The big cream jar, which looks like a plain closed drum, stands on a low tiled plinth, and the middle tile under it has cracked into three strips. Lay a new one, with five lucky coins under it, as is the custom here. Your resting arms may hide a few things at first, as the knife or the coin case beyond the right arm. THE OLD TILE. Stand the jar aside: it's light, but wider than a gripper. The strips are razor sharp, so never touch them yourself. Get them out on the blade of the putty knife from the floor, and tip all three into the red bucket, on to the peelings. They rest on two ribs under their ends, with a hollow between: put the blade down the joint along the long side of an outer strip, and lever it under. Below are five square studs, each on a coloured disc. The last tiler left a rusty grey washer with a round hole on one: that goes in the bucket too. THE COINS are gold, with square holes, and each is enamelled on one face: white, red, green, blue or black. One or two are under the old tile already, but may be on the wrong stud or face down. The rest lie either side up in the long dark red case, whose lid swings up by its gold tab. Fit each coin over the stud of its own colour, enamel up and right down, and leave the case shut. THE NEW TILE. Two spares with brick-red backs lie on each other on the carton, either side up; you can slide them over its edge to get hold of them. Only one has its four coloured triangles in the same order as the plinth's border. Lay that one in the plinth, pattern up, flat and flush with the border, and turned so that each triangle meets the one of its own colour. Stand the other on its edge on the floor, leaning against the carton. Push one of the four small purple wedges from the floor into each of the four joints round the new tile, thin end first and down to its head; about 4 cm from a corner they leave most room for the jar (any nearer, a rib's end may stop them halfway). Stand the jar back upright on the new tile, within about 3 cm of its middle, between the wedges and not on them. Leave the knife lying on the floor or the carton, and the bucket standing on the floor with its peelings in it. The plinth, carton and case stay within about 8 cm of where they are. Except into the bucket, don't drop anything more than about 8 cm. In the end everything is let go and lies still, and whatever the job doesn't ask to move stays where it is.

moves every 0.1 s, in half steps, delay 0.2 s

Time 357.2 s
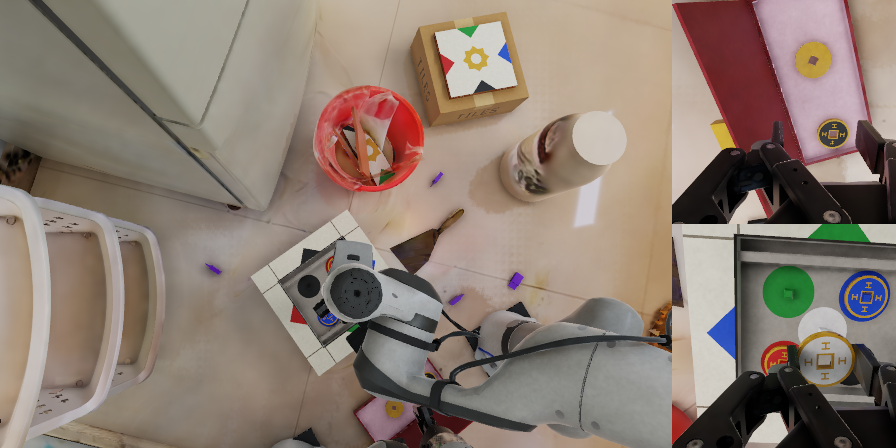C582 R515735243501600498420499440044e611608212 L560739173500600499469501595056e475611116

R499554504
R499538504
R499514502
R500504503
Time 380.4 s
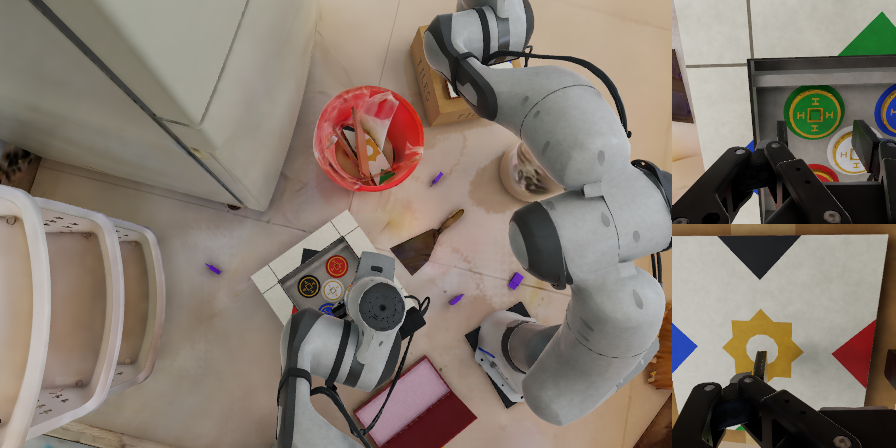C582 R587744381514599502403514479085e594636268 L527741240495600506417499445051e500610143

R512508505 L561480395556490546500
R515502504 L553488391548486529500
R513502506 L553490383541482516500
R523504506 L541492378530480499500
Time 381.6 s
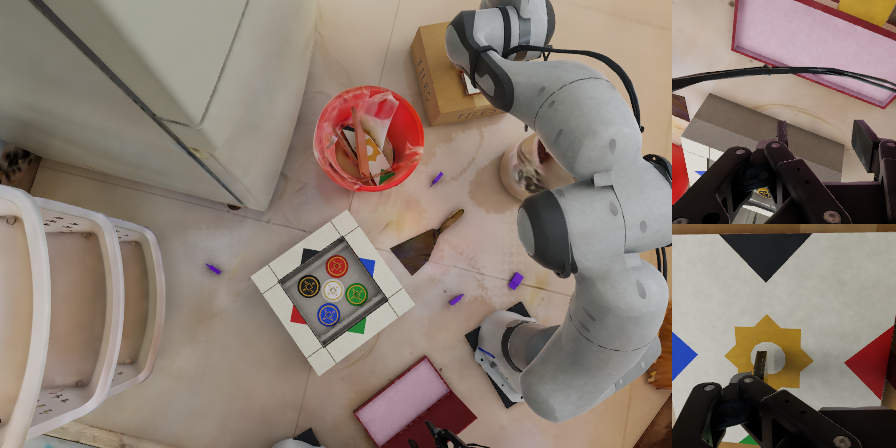C582 R600746384514599502403514478085e598637270 L558736168476584548438525426051e483627084

R518502507 L576494451503540559500
R505474504 L552534481504524539500
R496444502 L524570493500506513500
R494452498 L492556504
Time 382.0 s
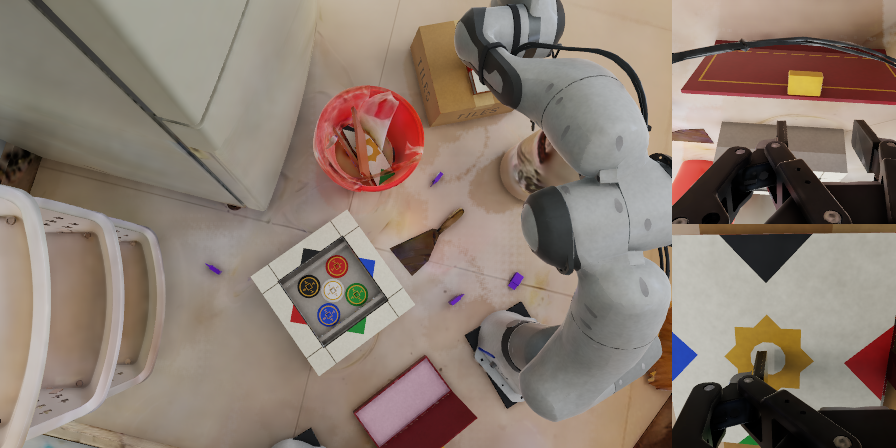C582 R605745385514599503403514479085e599636271 L574736151462576553420501440051e496624087

R497484497 L499518494
R503514503 L505492494
R502508504 L498498496
L497502497
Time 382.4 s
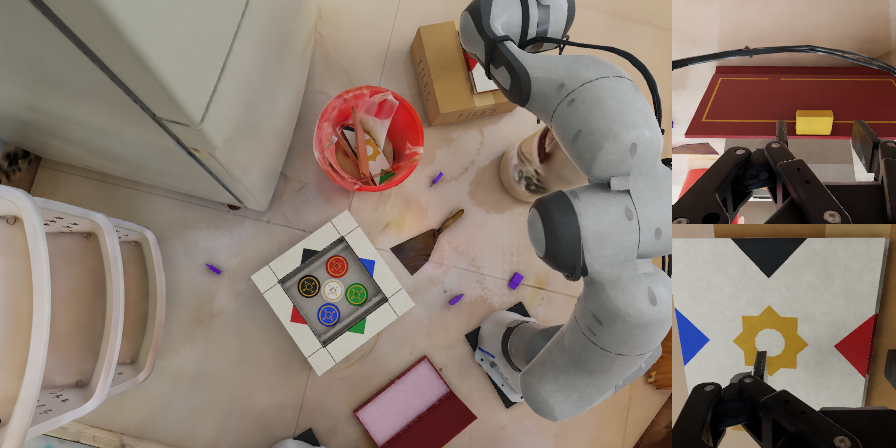C582 R604739385514599502403514478085e600634269 L573742152462575554419501441051e503625088

L500502497
hold
hold
hold
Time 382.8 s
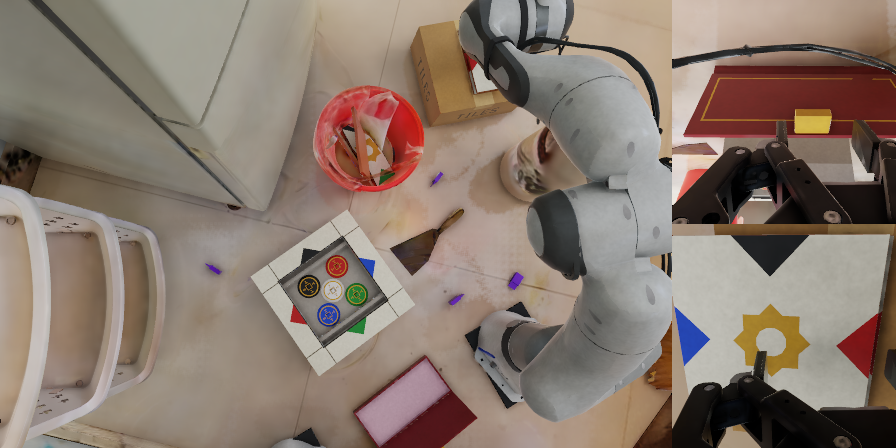C582 R604739385514599502403514478085e601635270 L573743152461575553419500441051e504625088

R497494497486508535494 L491520511
R495486493473516571494 L484540523
R535466505476516589484 L484540526
R552464509486516587489 L493524518
R568466509501516584480 L499506504500498500476
R594460512512518583489 L500504500500498500476
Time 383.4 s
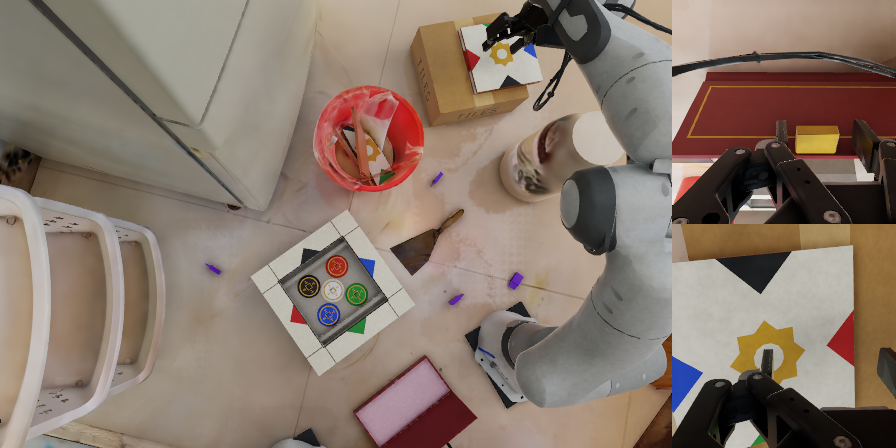C582 R608734383464593489407463492072e617638276 L570749156461576553419500441051e506626088

R617462509519524583485 L502502501500500500460
R614470506522526583494 L503500500500500500464
R601510503519532578493 L488492511483500489470
R593538497512534577500 L481484523468500476470
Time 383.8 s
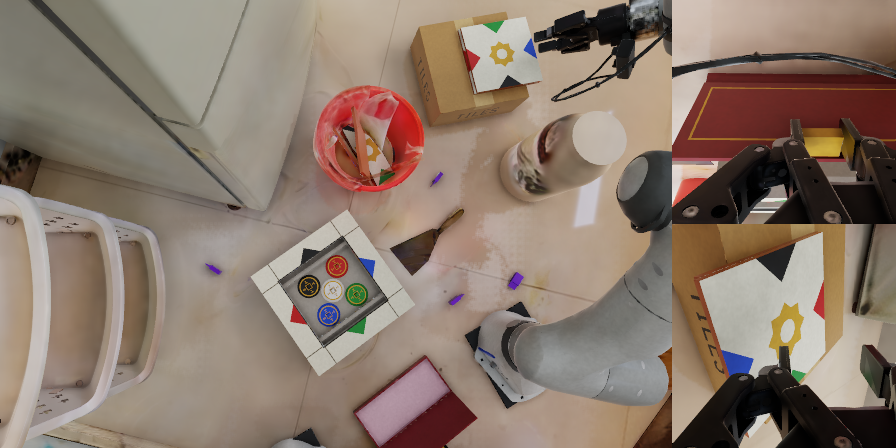C582 R630727385416554507446416498052e642646278 L570749156461576552420500441031e506625090

R559568494506530562500 L473482532459500468470
R531580494500522547500 L473484532462500471490
R481560510499510520500 L472490534463502472490
R459536521 L471492536463502472490
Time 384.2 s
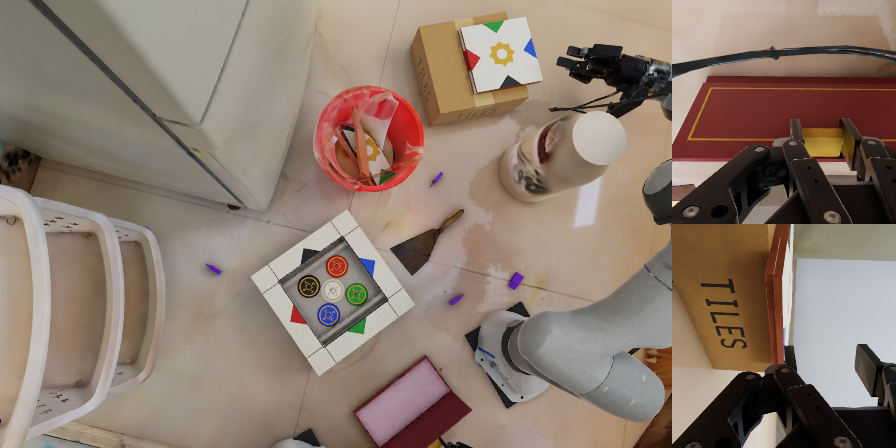C582 R647738383405505531495400500048e662663278 L567747161475591533420500440031e496617100

R473508517 L472496534465502474490
R494498508 L473500532465500474490
R511496496 L475504531465500474490
R505496497 L475508531465500474490
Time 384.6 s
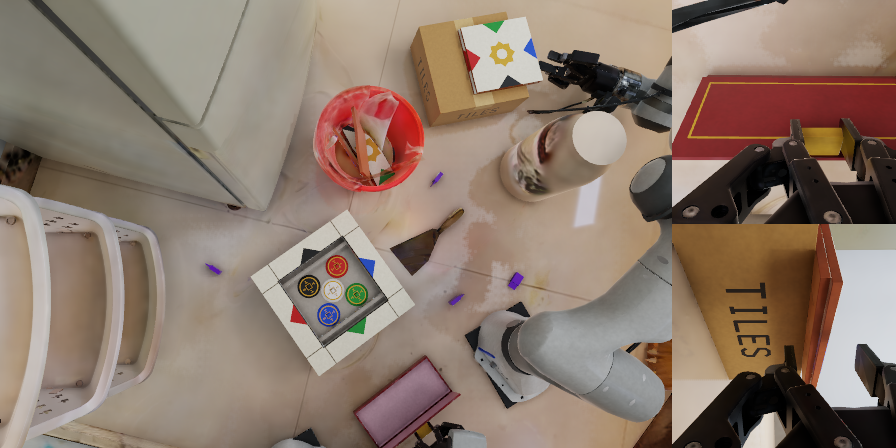C582 R641745385406501533499400500048e662669280 L561746168494600507420500440031e487613108

L476516529466502475490
L477518531468502476490
R503498500 L480522530469502477490e533486574
L481524529471500479490e539490579
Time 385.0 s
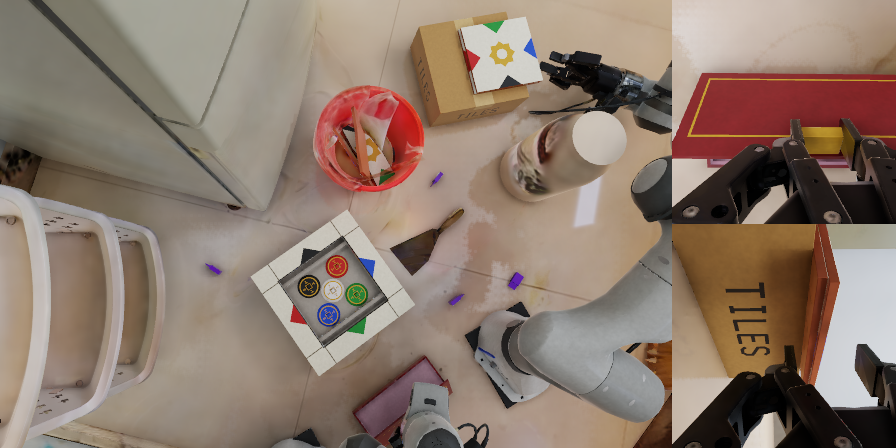C582 R642745385406500534500400500048e663669280 L556749175515597479420500440031e487609122

L483528527474500478490
L484532526477500481490
L487536523480502483490
L488538518480502486490
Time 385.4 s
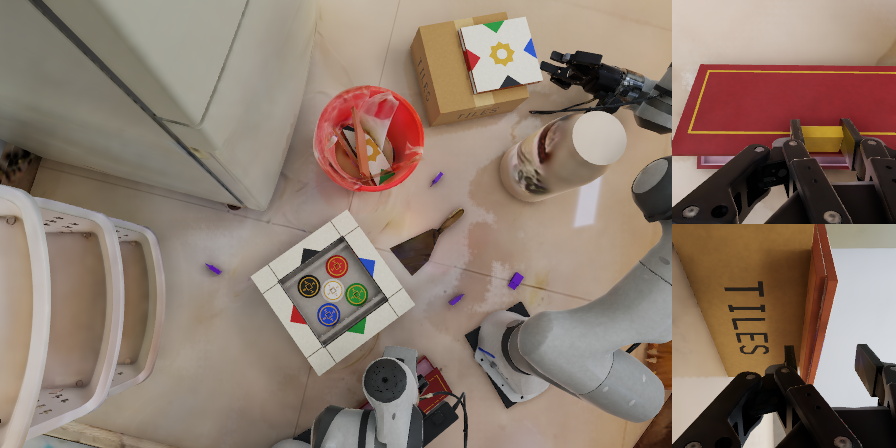C582 R642745385406500534500400500048e663669280 L552754180528588462420500440031e493608137

L491540514485500490490
L494542511489500491490
L499524504495500496517
L503506500498500499517
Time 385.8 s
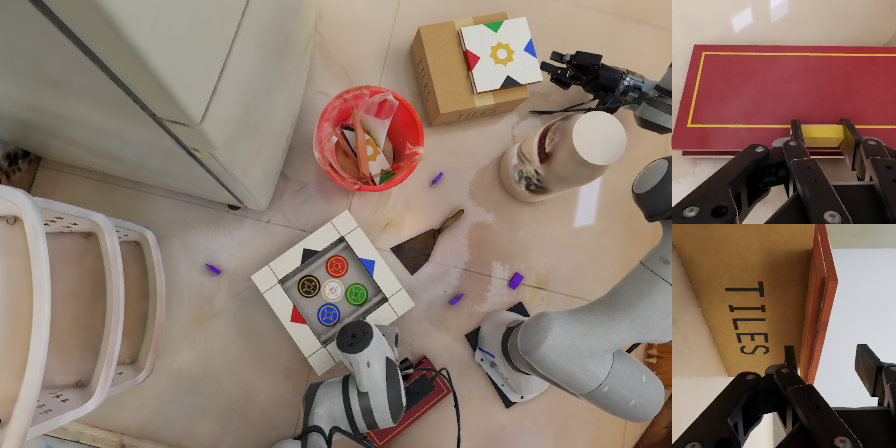C582 R642745385406500534500400500048e663669280 L549763183536580451420499440031e500610155

L505470497500502500517
L503446500500500500509
L497458500
L496488499
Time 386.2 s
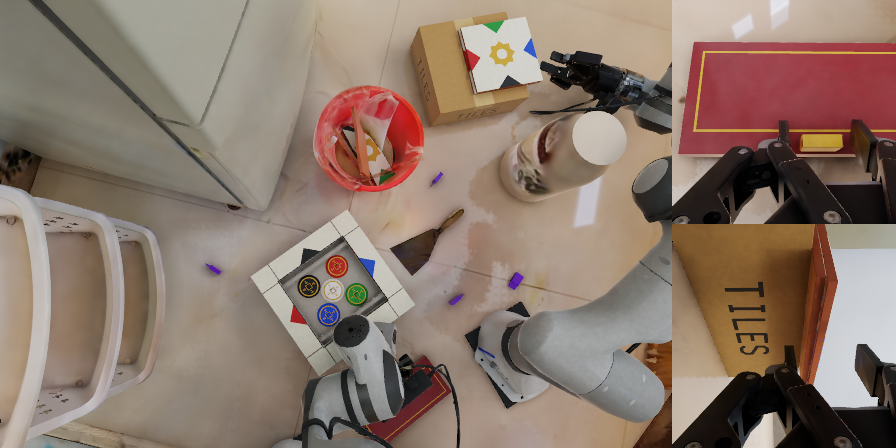C582 R642745385406500534500400500048e663669280 L550762184537579450420500440048e501611157

L497508497
L502502504
L502498504
hold
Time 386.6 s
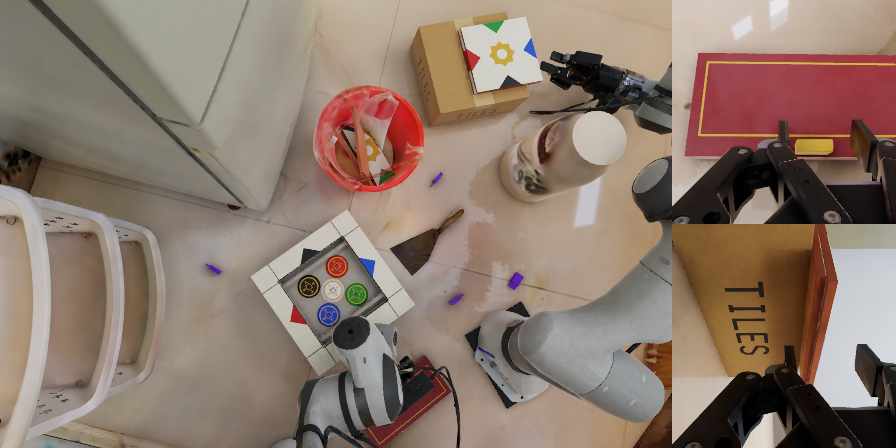C582 R642745385406500534500400500048e663669280 L549759183536578450420499440048e498609153

hold
hold
R494500511499500502488 L500478503501500498500
R489498520499500502488 L499458504501502496500
R486500527500500500479 L494446545495502465500
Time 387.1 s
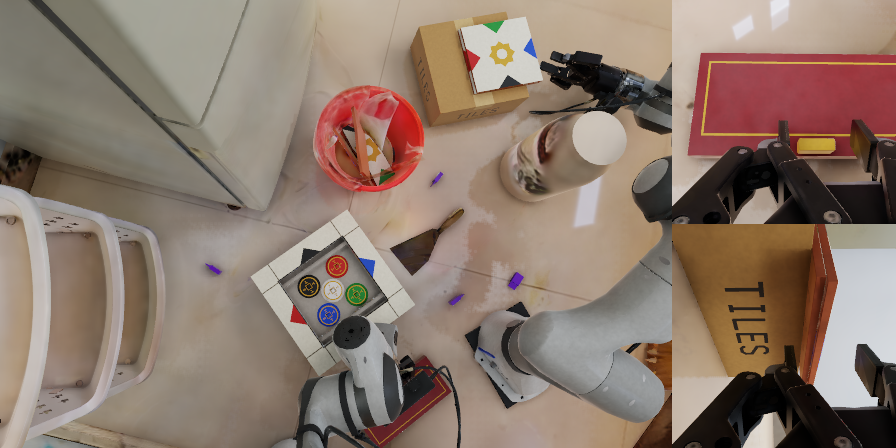C582 R642745385406500534500400500046e663669280 L550758184537579450420500440048e498609153

R487502528500500500489 L490450585491504436500
R487500525499500502480 L477460616498502421500
R488500524499500502490 L479460610507504423500
R490500512500500500491 L472444591529496433500
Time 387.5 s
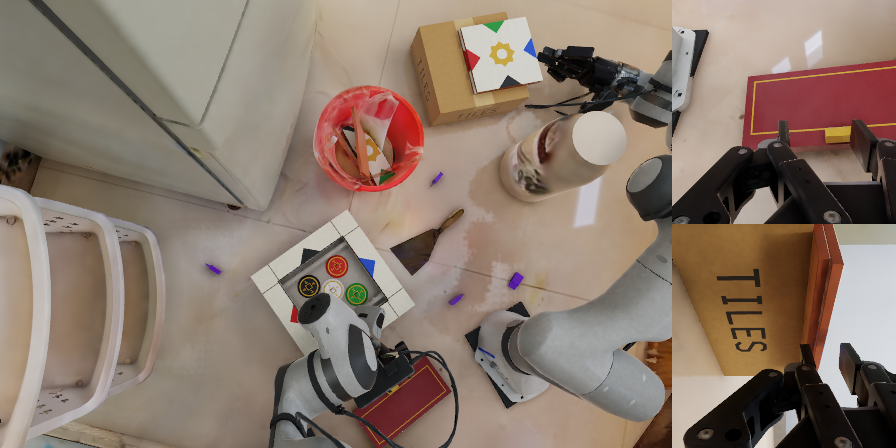C582 R639744389406500534500400500024e661671281 L548747196559562448423525442048e494610156

R491502505 L450440583547486443500
R492502501 L433434556563478461500
R490500500 L427436538567476475500
R490498500 L417440525569472495500
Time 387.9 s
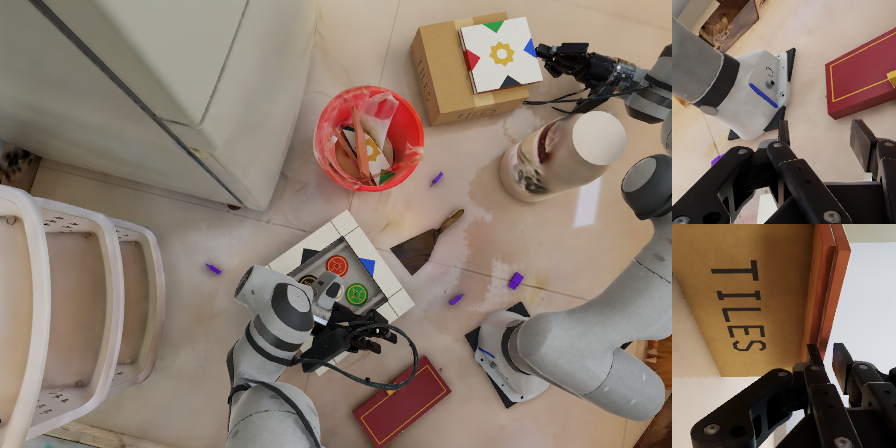C582 R637745391406500533500400500015e660672282 L540735216585540465448571454048e490613165

R490498500 L407444519567468503500
R494500501500502500494 L397450511553470518500
R497500500500502500494 L393458508538474526500
R497500500500500500486 L389466509525478536500
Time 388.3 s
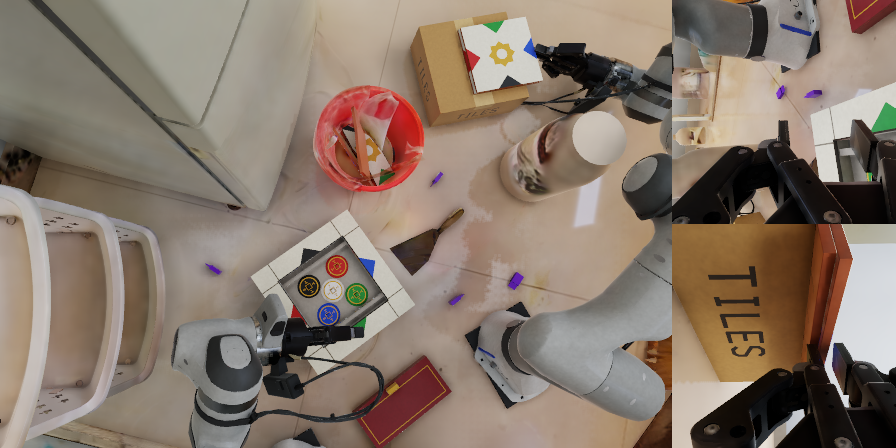C582 R635744391406500534500400500014e660671282 L517721223588546510455589488048e483608134

R497500500499500502491 L387470505512478539500
R497500500499500502493 L383480500497482544500e555518434
R499500502500500500493 L383482500487484547500e560510471
R499500502500500500493 L379488502475488549500
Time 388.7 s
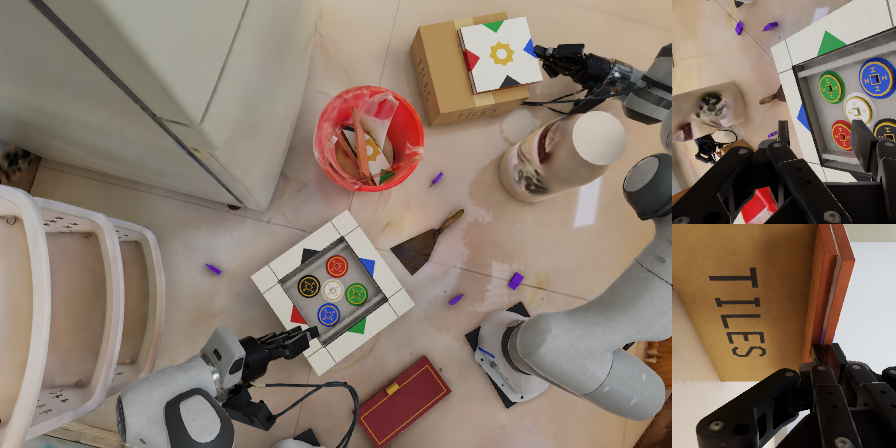C582 R635745391406500534500400501007e660670282 L496715225571564529436576491048e486611112

L379490502468488551500
L377492502462488552500
L377494502461488551500
L429496501476494529500
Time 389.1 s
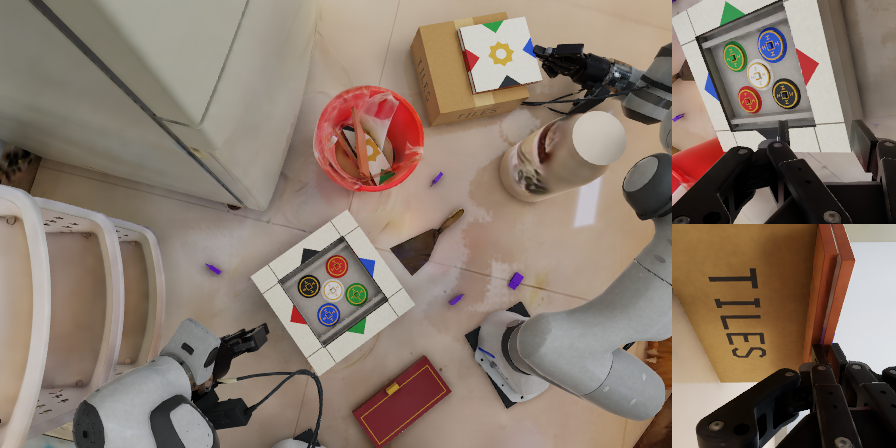C582 R635745391406500534500400501007e660670282 L467712226535592518413539470048e496611112

L482498500492498506500
L502504494
hold
hold
